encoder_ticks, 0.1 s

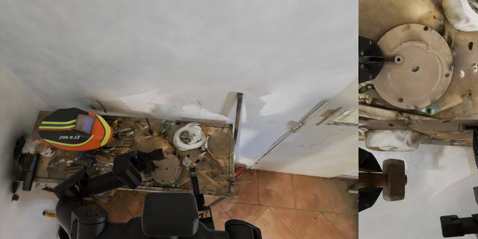R joints 9 -43 74 -122 71 63 -32, 305 -89 126, 96 23 13, -13 1 99, 25. L joints -32 45 -57 -137 -19 88 -66, 327 121 33, 7 -26 -96, -96 -27 0, 7. Camera 50 -25 1282, 41 2 -91, 7 -100 2
2151,1555,2888,664,2861,2763,1682,25,1689,2557,1397,495,1835,3051,1294,7

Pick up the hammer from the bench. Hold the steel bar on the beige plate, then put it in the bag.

2115,1374,2874,492,2776,2661,1784,0,1689,2557,1397,495,1835,3051,1294,0
